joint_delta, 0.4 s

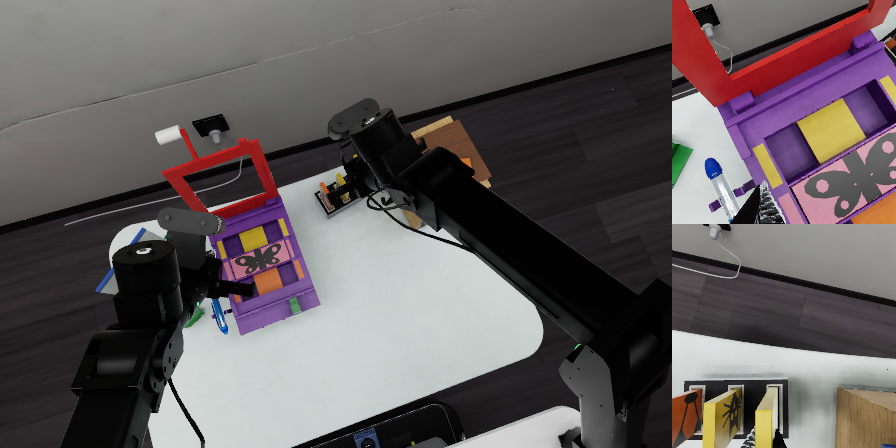R joints 20 127 104 -35 4 7, 529 -139 127, 49 10 -87, 18 -98 -1, 6. L joints -18 104 79 -24 6 9, 459 133 165, 50 -28 -82, -49 -87 0, 0. Camera 303 -3 807, 21 -9 -97, -34 -94 1

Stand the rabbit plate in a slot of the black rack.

R500502480522500497494
